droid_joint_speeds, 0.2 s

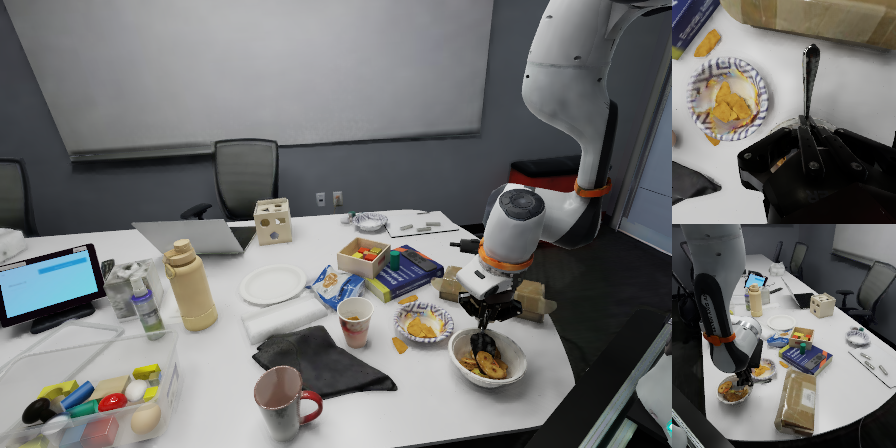R joints -8 21 3 -152 -119 170 -14, 339 8 80, 19 -16 -97, -79 -60 -6, 7. Camera 18 590 630, 77 -48 -42, -56 -83 -7

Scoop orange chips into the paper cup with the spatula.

[0.01, 0.00, -0.02, 0.00, 0.02, 0.01, -0.02, 1.00]
